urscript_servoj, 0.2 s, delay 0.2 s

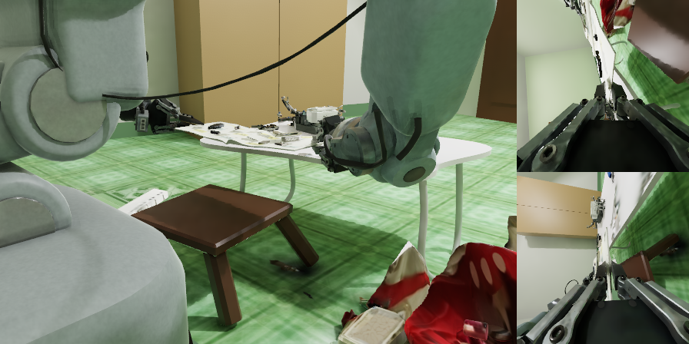R joints -61 10 -30 102 123 -8 -43, 344 -189 60, 54 82 -22, 0 -25 -97, 10. L joints 33 -10 62 -108 53 2 -38, 336 146 57, 56 -80 -22, -2 26 -97, 10. Camera -288 -665 232, 68 68 -28, 70 -71 -1
servoj([-1.0562, 0.1790, -0.5189, 1.7786, 2.1508, -0.1410, -0.7546]) # right
rq_move(230) # right
servoj([0.5722, -0.1744, 1.0809, -1.8865, 0.9203, 0.0348, -0.6703]) # left
rq_move(231) # left

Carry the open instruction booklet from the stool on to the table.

servoj([-0.9559, 0.3084, -0.3752, 1.5305, 2.0915, -0.4118, -0.7497]) # right
rq_move(254) # right
servoj([0.5809, -0.3201, 0.9400, -1.8418, 0.8757, 0.0279, -0.5158]) # left
rq_move(255) # left
